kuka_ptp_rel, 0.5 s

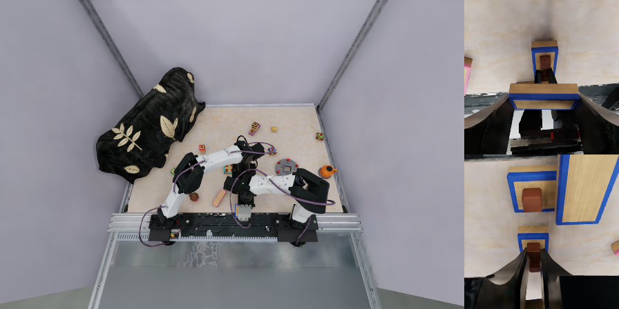R joints 68 94 51 -47 -1 -110, 128 -65 29, -3 2 -100, 3 100 2, 13. L joints -58 127 105 -71 8 -55, 168 -60 74, -15 -6 -99, -3 -100 6, 63. Camera -150 -21 979, 48 2 -88, 1 -100 -2

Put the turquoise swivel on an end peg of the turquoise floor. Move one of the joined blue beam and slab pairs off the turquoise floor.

R: GRIP(0.0)
L: PTP_REL {A1 0.15, A2 1.85, A3 0.99, A4 -1.52, A5 -1.87, A6 0.09}
L: GRIP(22.7)
